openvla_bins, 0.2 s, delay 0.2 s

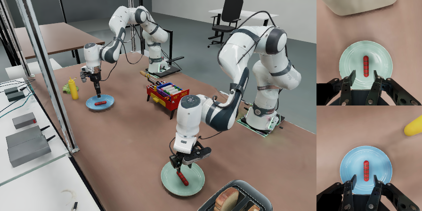R -424 -80 1428, 0 83 55, -39 -51 77, 48. L 112 275 890, 1 83 55, -90 25 -36, 48. Camera 806, 0 -84 -55

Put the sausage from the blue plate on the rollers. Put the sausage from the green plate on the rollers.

128 136 134 128 128 127 144 128 136 133 128 127 128 144
